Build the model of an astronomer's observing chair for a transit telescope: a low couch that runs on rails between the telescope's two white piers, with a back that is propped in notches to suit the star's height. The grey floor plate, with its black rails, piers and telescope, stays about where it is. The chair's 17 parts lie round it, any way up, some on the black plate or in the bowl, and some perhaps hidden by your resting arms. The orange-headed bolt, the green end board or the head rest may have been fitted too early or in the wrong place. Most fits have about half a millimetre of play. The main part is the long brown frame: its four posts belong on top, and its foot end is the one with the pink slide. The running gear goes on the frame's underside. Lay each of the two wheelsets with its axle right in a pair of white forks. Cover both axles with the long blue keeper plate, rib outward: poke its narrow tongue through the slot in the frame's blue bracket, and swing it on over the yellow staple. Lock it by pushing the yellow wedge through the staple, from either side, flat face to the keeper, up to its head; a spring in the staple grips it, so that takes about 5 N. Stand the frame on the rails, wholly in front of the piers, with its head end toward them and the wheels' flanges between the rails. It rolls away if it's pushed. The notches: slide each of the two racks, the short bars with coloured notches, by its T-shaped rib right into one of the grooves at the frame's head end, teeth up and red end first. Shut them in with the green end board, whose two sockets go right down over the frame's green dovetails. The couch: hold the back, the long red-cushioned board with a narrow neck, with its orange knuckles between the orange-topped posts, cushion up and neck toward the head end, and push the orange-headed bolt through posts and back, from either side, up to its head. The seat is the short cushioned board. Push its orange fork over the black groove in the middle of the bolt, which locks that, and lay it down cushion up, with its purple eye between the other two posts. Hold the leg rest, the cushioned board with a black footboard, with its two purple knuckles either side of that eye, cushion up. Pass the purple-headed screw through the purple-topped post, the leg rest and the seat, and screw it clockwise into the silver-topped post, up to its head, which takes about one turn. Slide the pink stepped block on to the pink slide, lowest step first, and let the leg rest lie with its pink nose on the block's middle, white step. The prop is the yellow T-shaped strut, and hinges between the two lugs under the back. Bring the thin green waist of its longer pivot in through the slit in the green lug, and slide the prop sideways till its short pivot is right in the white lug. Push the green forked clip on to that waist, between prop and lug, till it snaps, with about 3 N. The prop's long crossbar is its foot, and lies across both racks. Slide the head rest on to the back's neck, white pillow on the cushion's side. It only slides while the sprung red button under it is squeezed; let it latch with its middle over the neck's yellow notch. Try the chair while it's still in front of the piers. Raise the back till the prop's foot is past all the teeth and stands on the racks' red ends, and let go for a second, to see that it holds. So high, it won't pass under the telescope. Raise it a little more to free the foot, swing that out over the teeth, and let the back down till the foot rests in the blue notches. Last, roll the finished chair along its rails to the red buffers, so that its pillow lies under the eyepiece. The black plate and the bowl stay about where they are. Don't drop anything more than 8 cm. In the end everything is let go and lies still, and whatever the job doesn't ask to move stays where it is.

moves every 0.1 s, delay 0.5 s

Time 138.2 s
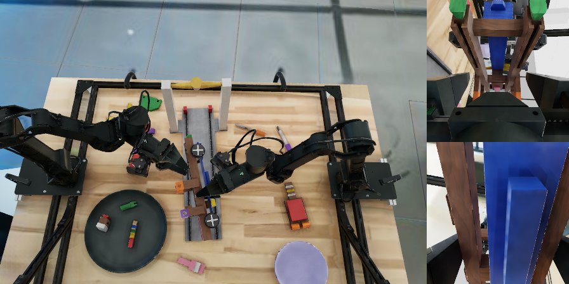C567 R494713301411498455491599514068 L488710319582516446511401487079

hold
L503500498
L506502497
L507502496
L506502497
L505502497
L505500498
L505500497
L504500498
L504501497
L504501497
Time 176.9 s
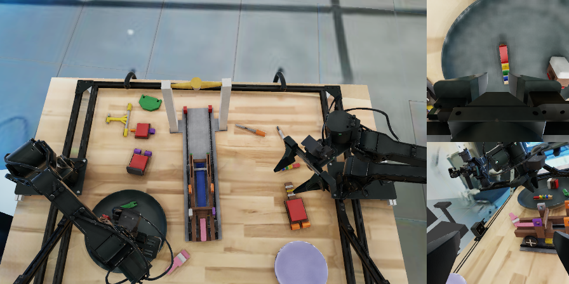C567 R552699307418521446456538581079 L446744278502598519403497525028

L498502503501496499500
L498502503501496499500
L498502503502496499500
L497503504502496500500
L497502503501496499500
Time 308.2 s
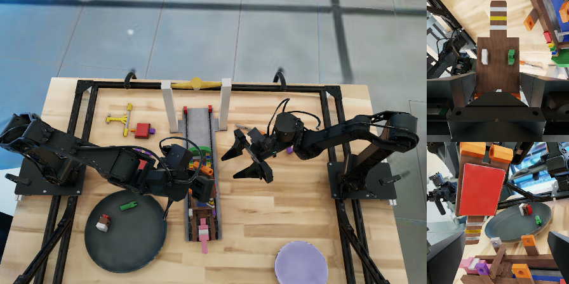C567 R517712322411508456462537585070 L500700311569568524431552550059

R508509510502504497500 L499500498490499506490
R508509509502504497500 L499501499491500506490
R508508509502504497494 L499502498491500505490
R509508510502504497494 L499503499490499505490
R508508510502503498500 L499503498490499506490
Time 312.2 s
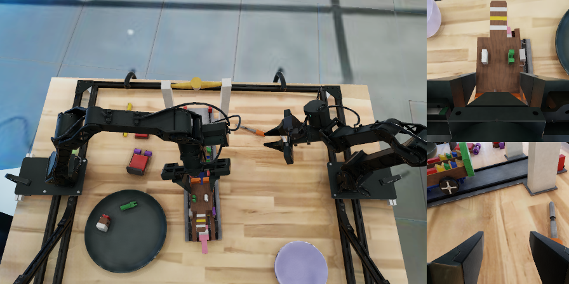C567 R550743357411545508517516597038 L497719305519581444403522499059

R504504506502503498500 L499504499496500502490
R504505505501503498500 L499503499496500502490
R504505505501502498500 L499504500497500502490
R504504504501502498500 L500504499498500502490
R503503503 L500503500498500502490
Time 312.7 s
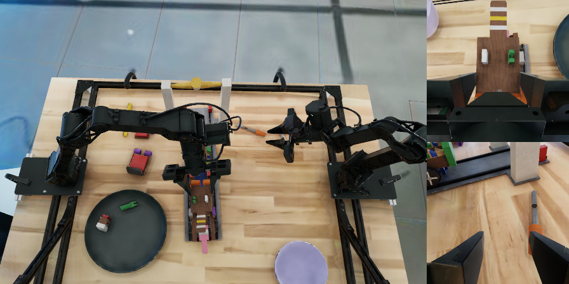C567 R553746361414549514522512597038 L497722305517577438402518496059

R502503502501502499500 L500503500498500502490
R501503503502503499500 L499502500497500501490
R501504503502503498500 L499502499497500501490
R501504504501503497500 L500502499497500501490
R501504503502503497500 L500503499497500502490
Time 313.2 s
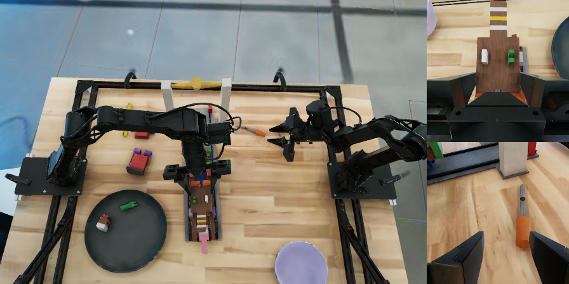C567 R555748363416551518527509596038 L497723305514574435401515495059

R500504504502504497500 L500502499497500502490
R501504504502504498500 L500502500497500501490
R501504504502504498500 L500501499497500501490
R501504504502504498500 L499502499
R500503503501503498500 L499502499498500501490
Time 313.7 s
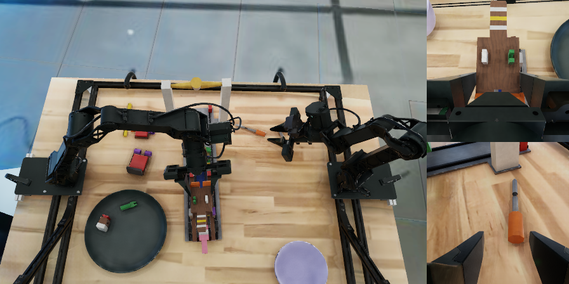C567 R555750365419553524531505595038 L497724305513571431401512494059

hold
hold
hold
hold
hold
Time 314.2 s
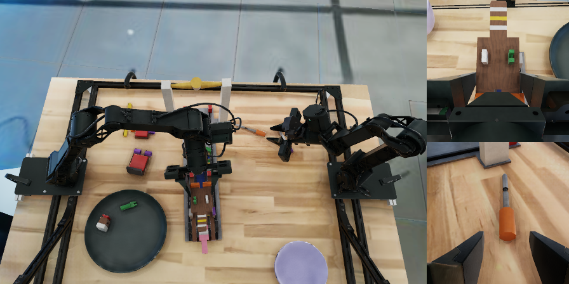C567 R556752367423555531538500593038 L497725305512569428401510493059

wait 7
R495504502
R490507503
R488505505
R494503503
R495503502
R495503502
R495503503
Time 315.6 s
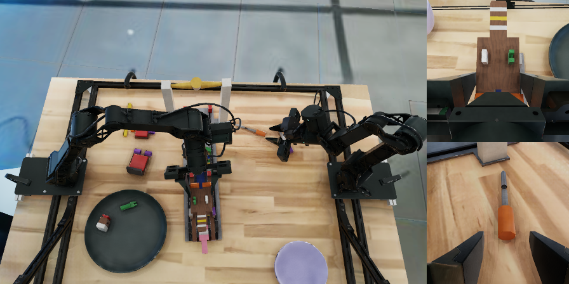C567 R554753367423556531537500593038 L497725305511568428401509493059

R496503502
R495502502
R495503502
R496503502
R497501501
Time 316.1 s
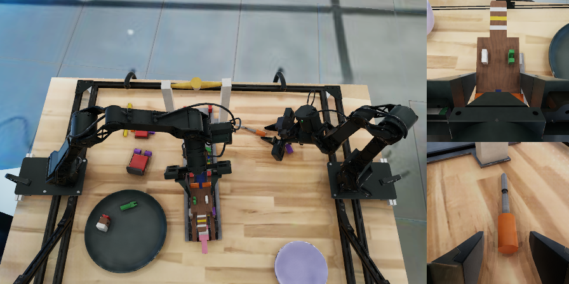C567 R551755369423556531538500593038 L497725305511568428401509493059

R499501500500500500462
R500500500500500500462
R500500499500500500475
R500499500500500500484
R500500500500500500484
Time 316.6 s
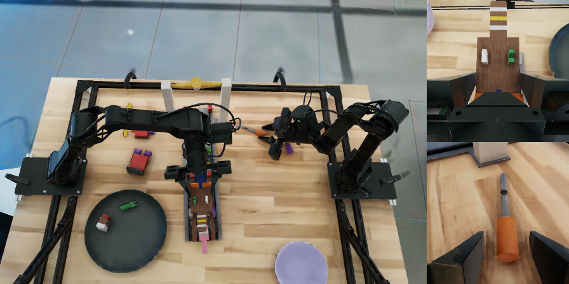C567 R549756370423556531538500593038 L497725305511568428401509493059

R500499501500500500484
R500500500
hold
hold
hold
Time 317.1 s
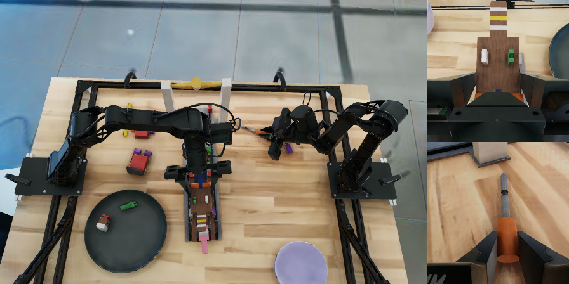C567 R549756369423556531538500593017 L497725305511568428401509493059

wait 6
R499488498501499500490
R498477496
R495480483505496500490
R492487472508493500490
R491490465509492500490
R493493478506495500490
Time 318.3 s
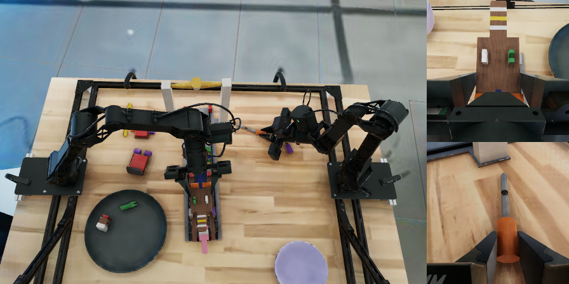C567 R549754369423555532538500593017 L497725305511568428401509493059

R494495478506495500490
R492492472508493500490
R491491466509492500490
R494494478506495500490
R494494477506495500490
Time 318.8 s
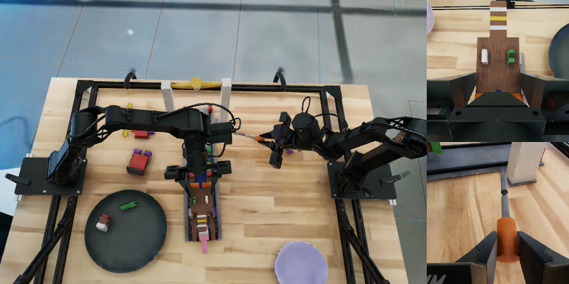C567 R546748358421553530528489595017 L497725305511568428401509493059

R491491471508494500490
R490490465509492499490
R493494478506495499490
R494494478506495500490
R492491472507494500490
